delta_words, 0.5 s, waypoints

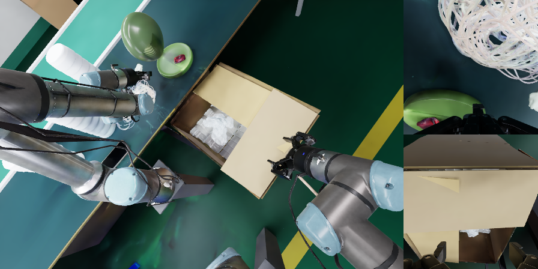R 62 637 112, -49 79 37, -61 0 -79, 87. L -474 635 523, 21 77 60, -94 0 33, 0. Camera 698, -29 92 27, 95 31 0

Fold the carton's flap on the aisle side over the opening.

R right 0 open 1 L left 45 down 8 away 68 tipaway 3 cw 8 tipright 1 close 1
